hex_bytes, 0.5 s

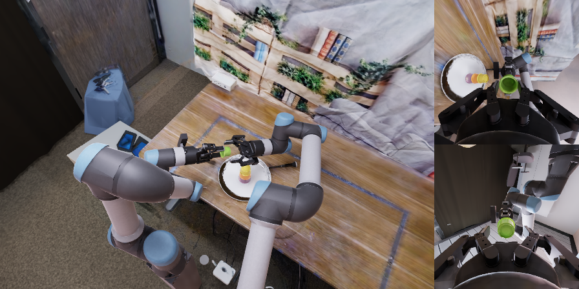R 49 1007 634, -92 -26 -29, 27 11 -96, 80. L 5 994 624, 92 26 28, 28 -96 -3, 46. Camera 1262, 0 83 55, 100 0 0

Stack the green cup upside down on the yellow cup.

80C7F27FC7FC8017F9F138008008008008008008FA
